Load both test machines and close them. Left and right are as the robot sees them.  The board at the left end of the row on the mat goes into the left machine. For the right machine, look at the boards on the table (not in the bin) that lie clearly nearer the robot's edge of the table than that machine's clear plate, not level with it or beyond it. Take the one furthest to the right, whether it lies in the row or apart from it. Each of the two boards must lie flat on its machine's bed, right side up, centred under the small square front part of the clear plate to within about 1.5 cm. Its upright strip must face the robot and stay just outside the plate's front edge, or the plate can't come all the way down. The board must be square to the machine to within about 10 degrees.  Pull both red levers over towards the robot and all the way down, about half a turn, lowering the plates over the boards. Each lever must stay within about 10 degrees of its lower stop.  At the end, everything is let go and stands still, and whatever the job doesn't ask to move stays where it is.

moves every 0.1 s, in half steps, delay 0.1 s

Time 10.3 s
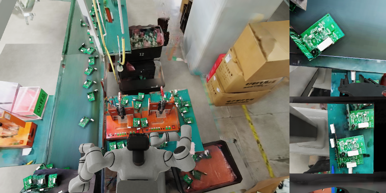C562 R528855321516599502491500600034e566770324 L421855308521598504481500598036e406772252

R499516496 L500514500e514506497
R499516496 L500514500e514506497
R499516496 L500516500
R499514496 L500514500
R499506496500502500466 L503506500501498501464
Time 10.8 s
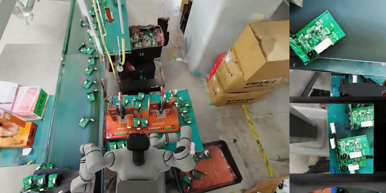C562 R528859321516599502491500600034e566771323 L421859308521598504481500598036e408774252

R499502496500502500466 L500502500501498501464
R499500499500500500478 L500500500500500500477
R499500499499500501489 L500500500499500499488
R500500500499500501489 L500500500499500499488
R501500499500500500489 L499500499500500500488
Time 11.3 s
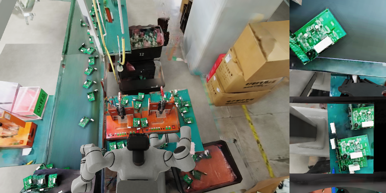C562 R527859320516599502491500600011e566772323 L421859308521598504480500598012e409774252

hold
hold
hold
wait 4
R500474506 L500468500
R503448511 L500436500
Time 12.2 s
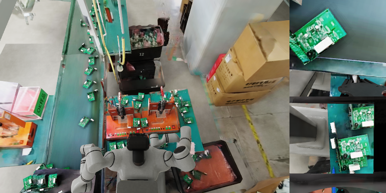C562 R527857320516599501491500600012e566771324 L421857308521598504480500598012e407773254

R504430518 L497412503496506499490
R508422517501502499490 L493400501492512497490
R497418528503504497490 L499402531493518496490
R488418537504504496490 L509410558493518496490
R481440546 L521432571497514497490
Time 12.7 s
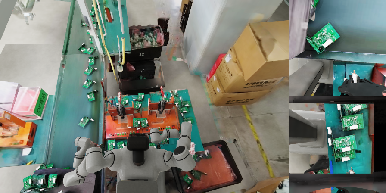C562 R527838326517599503495498600012e564765330 L422833313524597496487507599012e395771266

R481464549e482452545 L526454564499510499490
R485472556e486446544 L530462560499508499490e464474596
R489480541 L519474540501506499490e462464559
R492488541501502499490 L519484543503506500490
R489490549 L530488551
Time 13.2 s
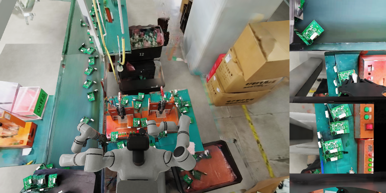C562 R523832336518598502494499600012e560757338 L427825325524597493493509599012e387768289

R487488565e492462524 L544486566e500480583
R491492539e497470517 L530490540e489474552
R494496542 L523506541504502501490
R492500552 L530524549504500501490
R490500568 L544528560506500500490
